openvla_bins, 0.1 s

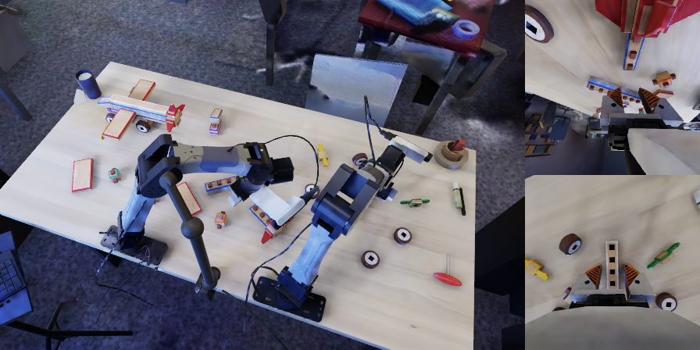R 378 45 1178, 28 16 95, 79 52 -32, 56. L -55 53 1105, -19 26 95, -76 57 -31, 50. Camera 1037, 0 -53 -85

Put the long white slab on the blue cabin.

128 128 128 128 128 128 151 128 128 128 128 128 128 136
